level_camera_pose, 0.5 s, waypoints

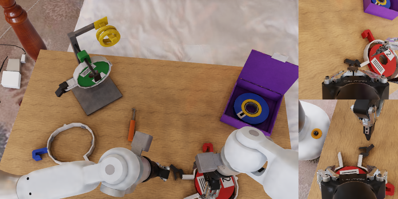R 148 918 203, -24 97 -4, -15 0 99, 87. L 62 917 241, 45 87 21, 85 -35 -40, 0. Camera 1076, 0 88 48, 100 0 0
R537729301476597496485500599087 L516729310545587521585465460000

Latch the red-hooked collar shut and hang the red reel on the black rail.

R535740300476597496485500599088
